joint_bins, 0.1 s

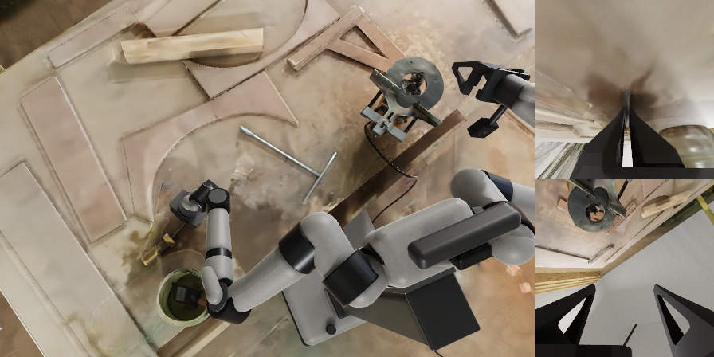R joints 46 69 126 -141 27 -40 -85, 278 -254 533, 78 4 -62, 29 86 42, 89. L joints 6 63 -21 -107 -46 51 -73, 308 450 15, -17 34 -93, -88 -47 -1, 6. Camera 69 322 1410, 18 -10 -98, -40 -92 2

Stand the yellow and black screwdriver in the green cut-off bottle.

128 128 128 128 128 128 128 252 129 133 129 123 130 130 126 0
